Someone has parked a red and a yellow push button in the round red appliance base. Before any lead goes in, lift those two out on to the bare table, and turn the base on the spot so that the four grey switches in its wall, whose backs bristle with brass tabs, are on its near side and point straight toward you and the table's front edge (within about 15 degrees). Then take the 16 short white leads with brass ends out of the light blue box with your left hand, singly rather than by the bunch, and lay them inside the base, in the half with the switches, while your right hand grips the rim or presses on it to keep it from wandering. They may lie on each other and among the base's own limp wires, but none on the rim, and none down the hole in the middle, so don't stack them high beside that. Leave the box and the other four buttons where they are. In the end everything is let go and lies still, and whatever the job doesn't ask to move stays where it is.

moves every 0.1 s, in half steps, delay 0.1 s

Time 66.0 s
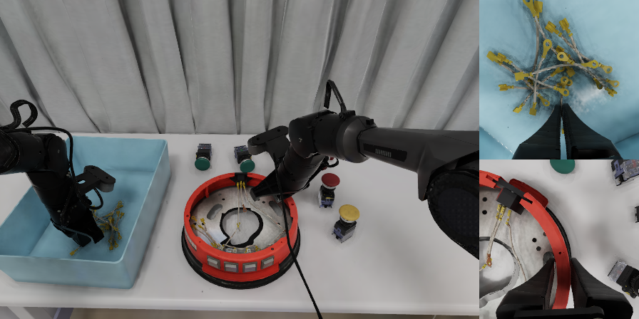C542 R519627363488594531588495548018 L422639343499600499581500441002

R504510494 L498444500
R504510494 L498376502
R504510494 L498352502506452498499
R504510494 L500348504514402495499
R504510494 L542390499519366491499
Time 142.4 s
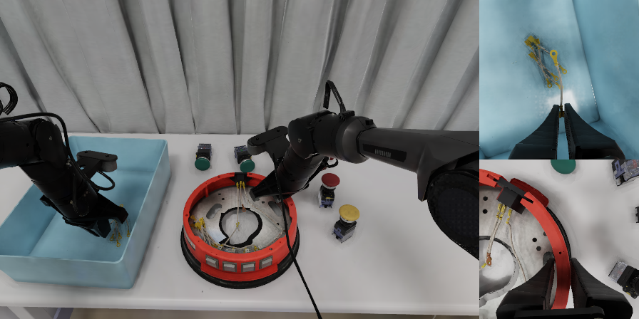C542 R519627363488594531588495548017 L437624339512599509597491477006

R506508494 L521412517498368496495
R506510494 L529416522500380496495
R506510494 L525432522504410498495
R506508494 L517446519506434498495
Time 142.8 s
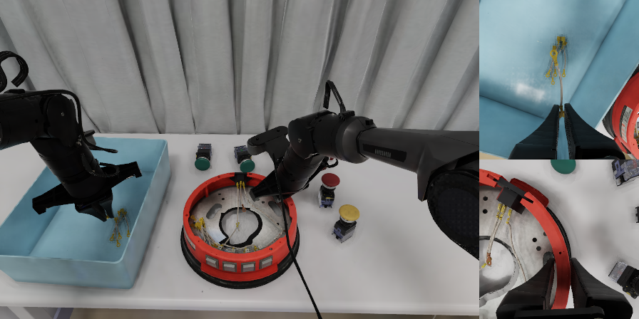C542 R519627363488594531588495548017 L442612341505599511584490553006

R506508494 L501466512506470502495
R506510494 L490478507506494504495
R506510494 L486482507506504504495
R506508494 L486482507506506504495
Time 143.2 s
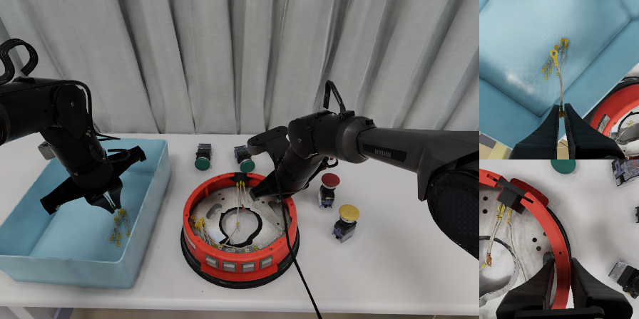C542 R519627363488594531588495548017 L444611342504599512577489563006

R506510494 L486482507506504504495
R506508494 L488482507506502504495
R506508494 L488482507506502504495
R506510494 L488482507506502504495
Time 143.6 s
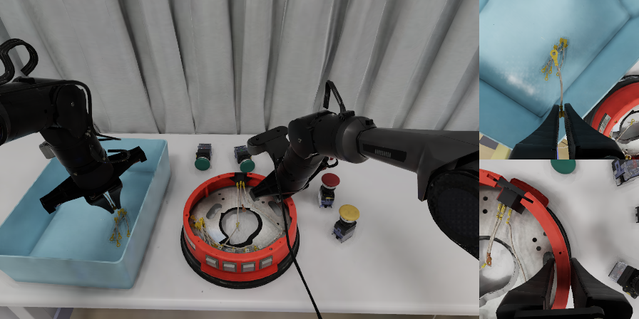C542 R519627363488594531588495548017 L444611342504599512578489562006

R506510494 L490482505506502502495
R506508494 L494484506
R506510494 L496488504
R506510494 L496494504
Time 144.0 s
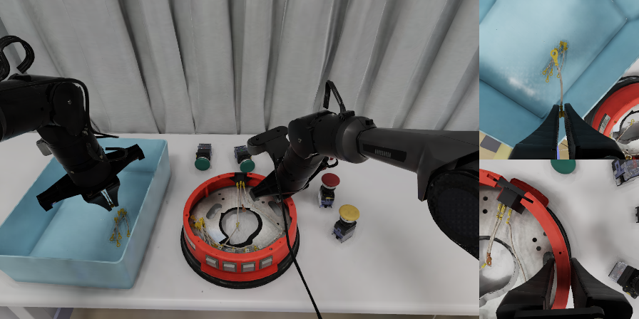C542 R519627363488594531588495548017 L443609342503599514579489561006

R506508494
R506508494
R506510494
R506510494
R506508494 L569498490500506500495
R506508494 L637496483500512500495
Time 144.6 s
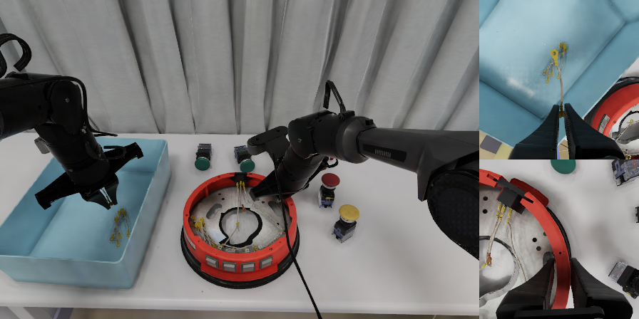C542 R519627363488594531588495548017 L443608342503599515579489560006

R506510494 L682500476500516498495
R506510494 L690514472498514498495
R506508494 L672528473498512500495
R506508494 L662534474498512502495
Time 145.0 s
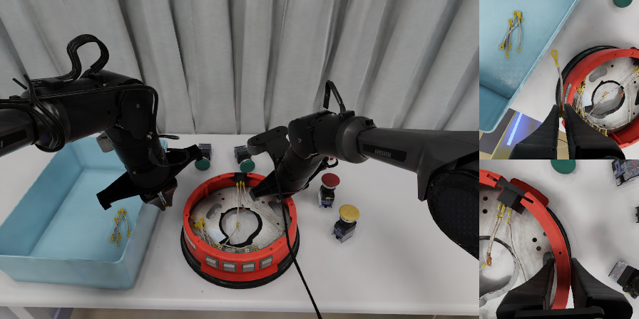C542 R519627363488594531588495548017 L474608339506599516585487551006

R506510496 L624536476498508502495
R506510494 L590534478496506504495
R506508494 L511554479487500511495
R506508494 L449576483479496519495
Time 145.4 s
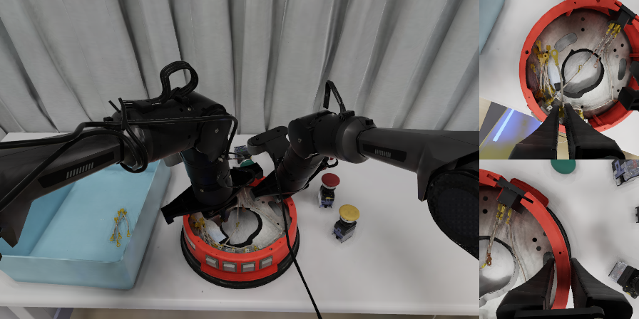C542 R519627363488594531588495548017 L491613335505599514588489547006

R506510494 L445578488483496515495
R506508494 L464574492492498507495
R506510494 L488548495
R506510494 L498528496
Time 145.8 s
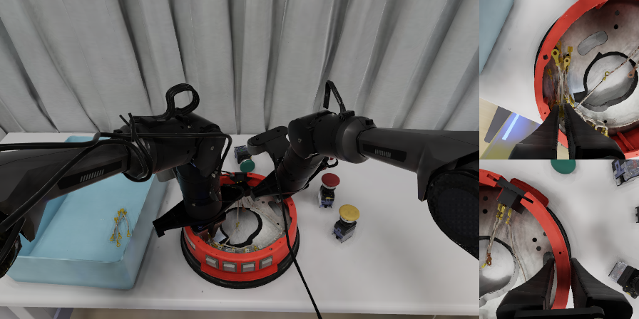C542 R519627363488594531588495548017 L485622335500600509587496549006

R506510494 L498520494
R506508494 L498512494494500504495
R506508494 L498508496496500504495
R506510494 L500506496
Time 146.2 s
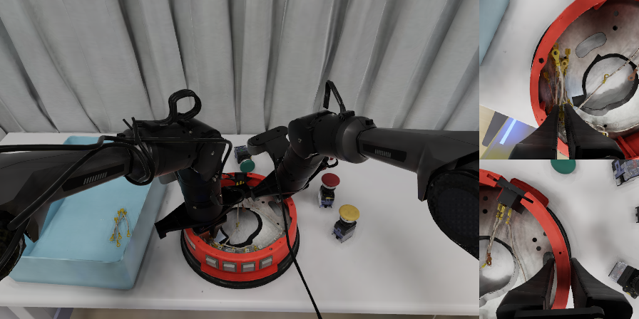C542 R519627363488594531588495548017 L485623336500600509587496549006

R506510494 L500504494496500502514
R506508494 L498506494496500502506
R506510494 L499506492
R506510494 L499506492
